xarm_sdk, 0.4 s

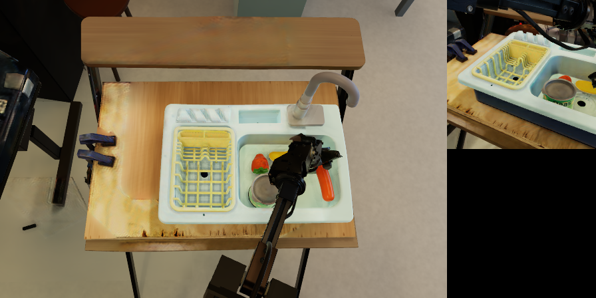R 369 -222 51, 14 -46 -88, -22 85 -48, 18. Camera 145 3 766, 34 -3 -94, 0 -100 4
arm.set_servo_cartesian([369.3, -222.4, 51.3, -151.4, 0.9, -165.0])
arm.set_gripper_position(304)

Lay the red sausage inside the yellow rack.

arm.set_servo_cartesian([364.7, -181.2, 97.2, -154.7, 1.9, -176.3])
arm.set_gripper_position(0)
